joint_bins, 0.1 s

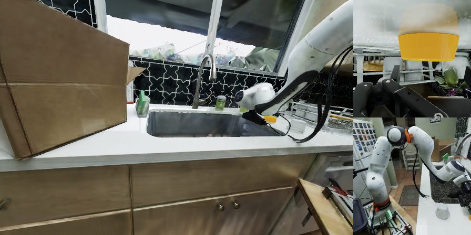R joints -11 30 -33 -112 -65 115 131, 562 306 293, 73 -61 -32, 64 77 0, 88. Camera -426 471 460, 81 49 -33, 54 -83 10

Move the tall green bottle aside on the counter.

126 113 128 122 128 136 115 255
